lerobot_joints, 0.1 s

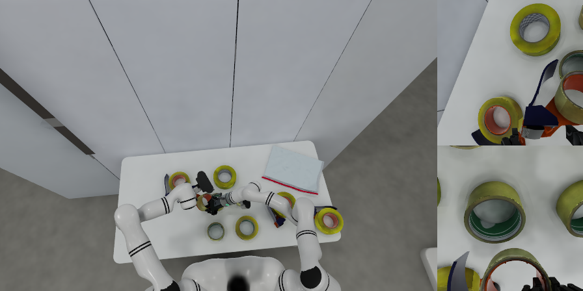R joints 64 103 -133 -60 -87 -50 -46, 339 102 128, -2 62 -78, -99 7 9, 10. L joints -76 -65 151 98 -74 -69 -13, 409 175 213, 35 6 -93, -83 -44 -34, 61. Camera 59 47 1397, 45 -2 -90, -8 -100 -2
{"right_j1.pos": 63.7, "right_j2.pos": 103.5, "right_j3.pos": -132.7, "right_j4.pos": -60.0, "right_j5.pos": -87.3, "right_j6.pos": -50.3, "right_j7.pos": -46.1, "right_grip.pos": 15, "left_j1.pos": -76.3, "left_j2.pos": -65.2, "left_j3.pos": 151.3, "left_j4.pos": 98.3, "left_j5.pos": -74.2, "left_j6.pos": -69.2, "left_j7.pos": -13.0, "left_grip.pos": 99}

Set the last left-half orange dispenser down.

{"right_j1.pos": 63.7, "right_j2.pos": 103.5, "right_j3.pos": -132.7, "right_j4.pos": -60.0, "right_j5.pos": -87.3, "right_j6.pos": -50.3, "right_j7.pos": -46.1, "right_grip.pos": 0, "left_j1.pos": -74.6, "left_j2.pos": -68.8, "left_j3.pos": 153.1, "left_j4.pos": 94.4, "left_j5.pos": -71.5, "left_j6.pos": -66.7, "left_j7.pos": -12.2, "left_grip.pos": 99}
